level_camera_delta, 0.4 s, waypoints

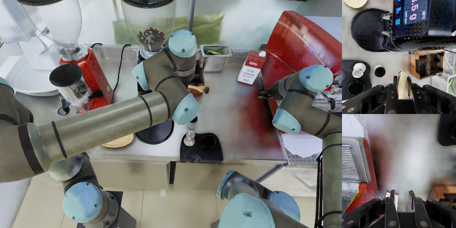R 421 655 535, 4 86 50, -100 5 0, 32. L 72 627 562, 11 93 35, 4 -36 93, 20. Camera 934, 2 83 55, 100 -2 0

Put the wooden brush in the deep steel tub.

R500500500500500500499 L577501644516514508480
